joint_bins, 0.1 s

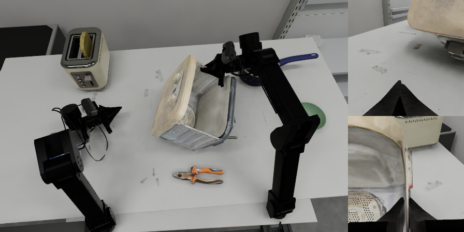R joints 10 127 127 -51 -56 -43, 490 -84 214, 24 88 -41, 96 -27 -1, 3. L joints 17 112 53 34 75 26, 427 268 72, 49 -86 -14, -87 -49 1, 0. Camera -41 53 857, 47 -2 -88, -7 -100 -2

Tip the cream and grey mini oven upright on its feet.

129 133 137 121 128 124 0 128 128 128 128 128 128 0
